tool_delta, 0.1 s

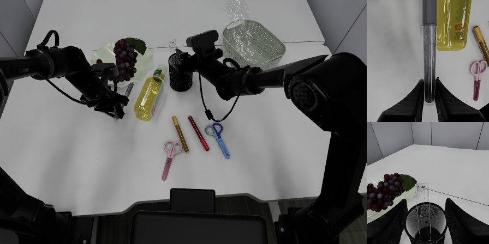R 16 524 586, -49 25 84, 87 4 49, 50. L -183 608 414, 32 95 1, 91 -30 -28, 14. Camera 697, 1 84 54, 100 -1 0

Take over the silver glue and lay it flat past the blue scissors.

R501497496498490510499 L510516492487505501486
